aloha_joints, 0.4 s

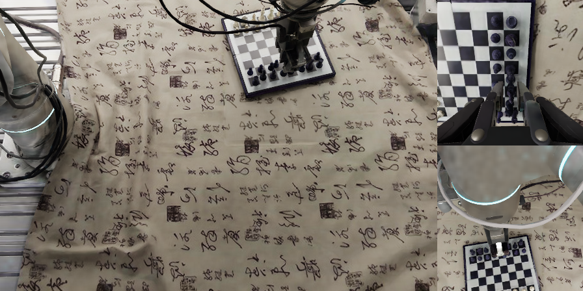R joints 20 -25 7 124 -6 59 17, 501 142 55, 1 0 -100, 24 -97 0, 18. Camera 357 -353 836, -1 37 -93, 100 -1 -1
[0.355, -0.435, 0.127, 2.171, -0.102, 1.029, 0.300, 0.19]

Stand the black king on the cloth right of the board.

[0.355, -0.445, 0.124, 2.174, -0.103, 1.039, 0.300, 0.00]
